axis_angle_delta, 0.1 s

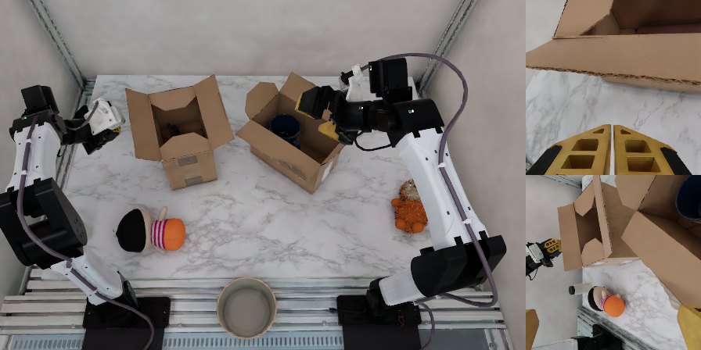R 340 -122 336, 39 72 -57, 4 -63 -77, 91. L 419 352 191, 57 -51 -64, -81 -46 -36, 0. Camera -157 6 973, 49 -3 -87, -1 -100 3

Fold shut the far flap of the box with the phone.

right position: 0.0 0.0 0.0; rotation: -0.06 -0.90 0.43 0.1; gripper: 9.1
left position: 0.8 -0.5 -2.3; rotation: 0.68 -0.59 0.43 1.4
